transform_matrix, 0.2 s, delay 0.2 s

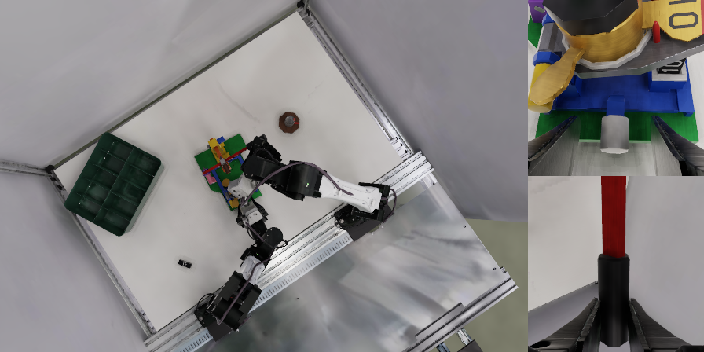R 357 -101 358, 64 14 -75, 73 20 66, 20. L 247 32 46, 96 -12 -25, -12 -99 3, 48. Camera 205 -15 1425, 6 -4 -100, -56 -83 0
right matrix: -0.244 0.727 0.641 0.357 0.969 0.198 0.144 -0.101 -0.022 0.657 -0.753 0.358; gripper: 0.020
left matrix: 0.252 -0.117 0.961 0.247 -0.002 -0.993 -0.121 0.032 0.968 0.028 -0.251 0.046; gripper: 0.048

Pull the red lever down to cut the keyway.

right matrix: -0.243 0.727 0.642 0.357 0.970 0.195 0.146 -0.100 -0.019 0.658 -0.753 0.357; gripper: 0.000
left matrix: 0.259 -0.129 0.957 0.247 -0.020 -0.992 -0.128 0.032 0.966 0.014 -0.259 0.041
